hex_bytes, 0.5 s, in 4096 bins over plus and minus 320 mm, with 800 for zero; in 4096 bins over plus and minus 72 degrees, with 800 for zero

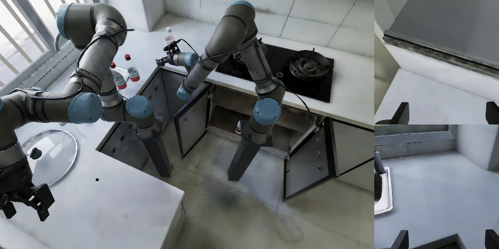R -194 849 1027, -65 42 64, 70 0 71, 88. L -431 548 64, -4 82 -57, -100 0 7, 87. Camera 1723, -3 85 52, 100 4 0

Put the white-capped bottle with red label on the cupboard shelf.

819A138405A5824913009800800800800800800014
